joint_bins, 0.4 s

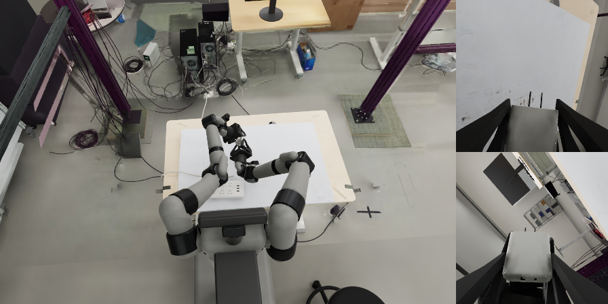R joints -70 21 -113 -86 -118 1 -79, 529 -76 142, 99 -10 -9, -1 65 -76, 47. L joints -34 -42 38 -61 -19 84 -17, 569 -78 139, 18 -66 -73, 9 -73 68, 49. Camera -198 16 1300, 50 -2 -86, -5 -100 -1

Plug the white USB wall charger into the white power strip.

128 128 128 128 128 128 129 5 129 129 125 127 128 129 126 42
